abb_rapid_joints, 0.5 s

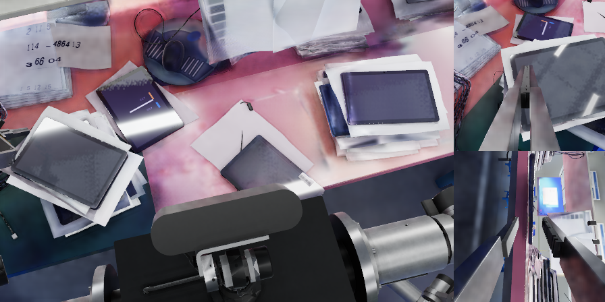R joints 77 -54 -141 -52 25 -71 -87, 163 -297 6, 82 57 -1, 1 1 100, 29. L joints -112 -69 86 -111 -52 101 31, 498 384 219, 41 -50 -76, -77 -64 0, 0. Camera -84 31 1231, 39 -9 -92, -23 -97 0
T_ROB_R: MoveAbsJ [77.2,-54.1,-140.7,-52.1,24.7,-70.8,-86.5], vmax, fine, tool0;
T_ROB_R: g_MoveTo 29.4;
T_ROB_L: MoveAbsJ [-112.0,-68.6,85.9,-111.4,-52.3,101.0,31.3], vmax, fine, tool0;
T_ROB_L: g_MoveTo 0.0;

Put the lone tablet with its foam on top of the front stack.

T_ROB_R: MoveAbsJ [78.2,-55.0,-141.1,-50.5,24.4,-71.7,-86.3], vmax, fine, tool0;
T_ROB_R: g_MoveTo 27.6;
